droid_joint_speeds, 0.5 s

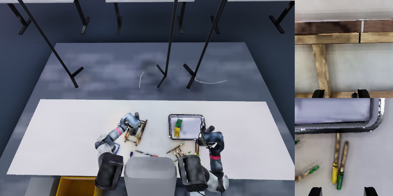R joints -6 -39 -27 -124 -44 109 -84, 238 -416 164, 10 -4 -99, -3 -100 4, 45. L joints -56 34 -41 -80 46 86 -25, 370 140 48, -2 -2 -100, 94 -34 -1, 33. Camera -103 4 1400, 53 2 -85, 2 -100 -1

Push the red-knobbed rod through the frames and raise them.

[0.00, 0.00, 0.00, 0.00, 0.00, 0.00, 0.00, 0.00, -0.08, 0.12, 0.21, 0.45, 0.07, -0.11, 0.48, 0.25]
